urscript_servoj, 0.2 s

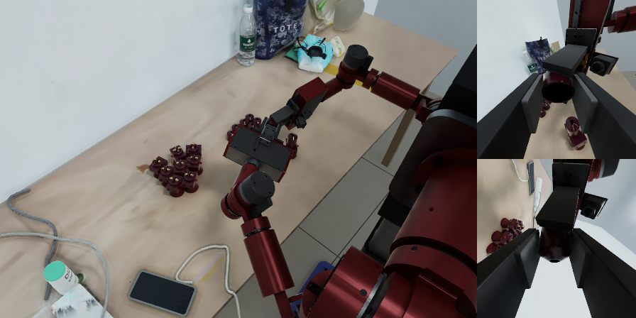R joints 123 -119 98 66 58 -71 -9, 423 -22 195, 25 97 0, -28 7 96, 28. L joints -91 -102 125 -100 -53 45 74, 420 1 196, 30 -95 -11, -93 -27 -26, 29. Camera 77 584 895, 38 -50 -78, -79 -61 0
servoj([2.1445, -2.0763, 1.7158, 1.1475, 1.0189, -1.2415, -0.1565]) # right
rq_move(162) # right
servoj([-1.5811, -1.7722, 2.1810, -1.7407, -0.9299, 0.7838, 1.2880]) # left
rq_move(161) # left

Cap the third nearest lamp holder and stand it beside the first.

rq_move(201) # right
rq_move(185) # left
